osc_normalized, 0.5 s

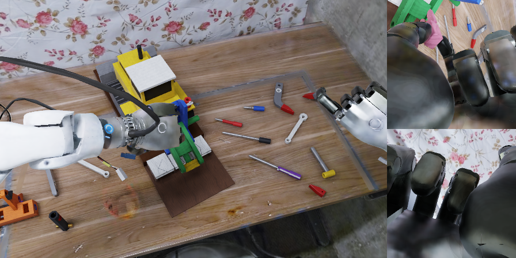R 401 -305 364, 84 18 -52, -34 -58 -74, 35, tips 50 -131 244, 52 -177 243, 48 -134 149, 70 -130 139, 78 -143 115. L 464 43 264, 46 -11 -88, 13 -97 20, 10, tips -21 146 234, -23 164 234, -7 147 143, 14 148 139, 24 161 123. Camera 64 92 893, 54 -16 -83, -29 -96 0

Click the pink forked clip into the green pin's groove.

[0.000, 0.000, 0.000, 0.000, 0.000, 0.000, 0.21, 0.000, 0.000, 0.000, 0.000, 0.000, 0.000, 0.000, 0.000, 0.000, 0.000, 0.000, 0.000, 0.000, 0.000, 0.000, 0.242, 0.014, -0.340, 0.208, -0.256, 0.127, 1.00, 0.000, 0.000, 0.000, 0.000, 0.000, 0.000, 0.000, 0.000, 0.000, 0.000, 0.000, 0.000, 0.000, 0.000, 0.000]
